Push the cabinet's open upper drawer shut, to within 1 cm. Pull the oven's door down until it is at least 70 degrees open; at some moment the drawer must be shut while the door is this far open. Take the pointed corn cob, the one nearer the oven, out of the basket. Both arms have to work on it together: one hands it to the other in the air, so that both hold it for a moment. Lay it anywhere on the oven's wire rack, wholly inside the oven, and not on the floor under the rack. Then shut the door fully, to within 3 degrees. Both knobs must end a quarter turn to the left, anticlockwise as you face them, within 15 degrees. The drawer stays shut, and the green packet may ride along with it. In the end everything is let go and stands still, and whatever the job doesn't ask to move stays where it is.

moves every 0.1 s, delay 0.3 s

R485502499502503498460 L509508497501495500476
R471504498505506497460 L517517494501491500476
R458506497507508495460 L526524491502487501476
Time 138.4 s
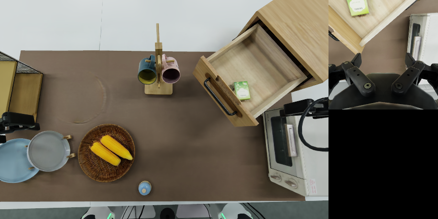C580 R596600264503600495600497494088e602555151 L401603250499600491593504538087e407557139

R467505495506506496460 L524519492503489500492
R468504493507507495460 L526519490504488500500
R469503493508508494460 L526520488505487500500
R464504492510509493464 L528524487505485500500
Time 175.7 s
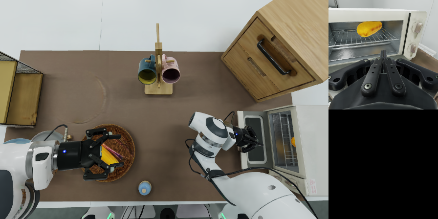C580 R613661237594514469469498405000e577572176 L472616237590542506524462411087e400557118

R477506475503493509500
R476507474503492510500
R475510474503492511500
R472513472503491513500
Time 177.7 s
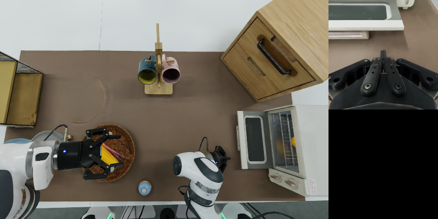C580 R587685218583556497498499400000e583560156 L472616237590542506524462411087e400557118

R508498498
R508498498
R508498499
R506498499
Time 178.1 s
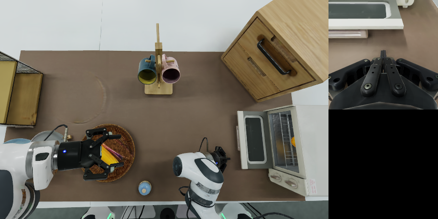C580 R587685218582557497498499400000e583559156 L472616237590542506524462411087e400557118

R504498500
hold
hold
hold
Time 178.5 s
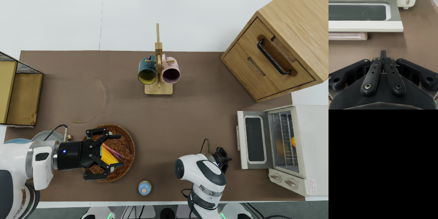C580 R589685217582557499500499400000e584559154 L472616237590542506524462411087e400557118

hold
hold
hold
hold
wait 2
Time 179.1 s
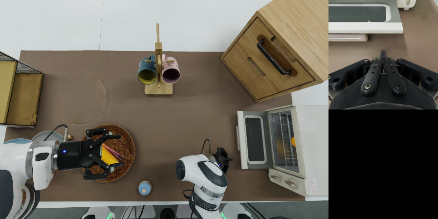C580 R589684217582557500500500400000e585558153 L472616237590542506524462411087e400557118

hold
R509505501
R518509501
R529509500
R535507499
R536499498
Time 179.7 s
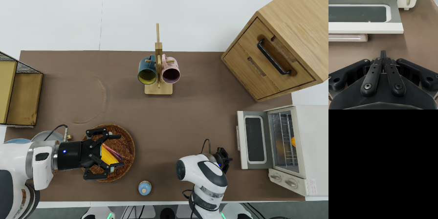C580 R590685218582557500500500400000e585558153 L472616237590542506524462411087e400557118

R535491498
R528472497
R523457496
R522445496
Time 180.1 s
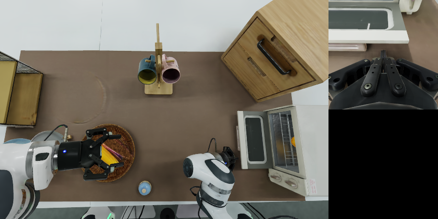C580 R599687218583555500500499400000e587558153 L472616237590542506524462411087e400557118

R527437494
R537435494
R543438493
R550444492
